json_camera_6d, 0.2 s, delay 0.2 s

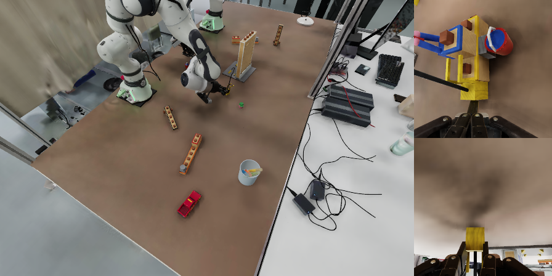R 124 -312 1216, 68 -3 73, -57 -65 50, 26. L -100 -611 1443, 49 78 38, -81 25 53, 0. Camera 850, -1 -58 -82
{"right": {"position": [0.124, -0.312, 1.216], "rotation": [-0.461, 0.760, 0.458, -0.571, -0.649, 0.502], "gripper": 0.026}, "left": {"position": [-0.100, -0.611, 1.443], "rotation": [-0.325, 0.570, -0.755, -0.809, 0.246, 0.534], "gripper": 0.000}}

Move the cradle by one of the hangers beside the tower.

{"right": {"position": [0.057, -0.353, 1.226], "rotation": [-0.386, 0.816, 0.431, -0.720, -0.558, 0.412], "gripper": 0.000}, "left": {"position": [-0.100, -0.611, 1.442], "rotation": [-0.325, 0.569, -0.756, -0.809, 0.247, 0.534], "gripper": 0.000}}
